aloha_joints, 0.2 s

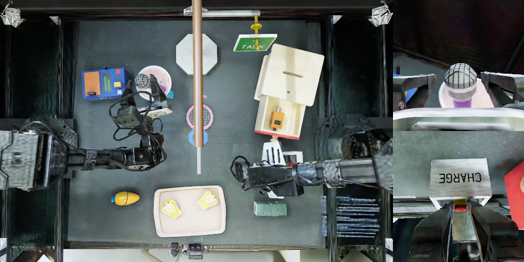R joints 10 10 32 5 83 5, -54 -276 66, 4 -59 -80, 100 7 0, 14. L joints -4 26 30 76 93 -164, 188 151 126, 98 15 -10, 18 -94 28, 59. Camera 19 -3 861, 4 0 -100, 0 -100 0
[-0.076, 0.449, 0.529, 1.323, 1.618, -2.865, 0.98, 0.177, 0.176, 0.562, 0.079, 1.447, 0.095, 0.24]

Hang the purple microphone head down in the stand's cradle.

[-0.076, 0.449, 0.529, 1.323, 1.617, -2.865, 0.32, 0.176, 0.177, 0.564, 0.080, 1.444, 0.094, 0.46]
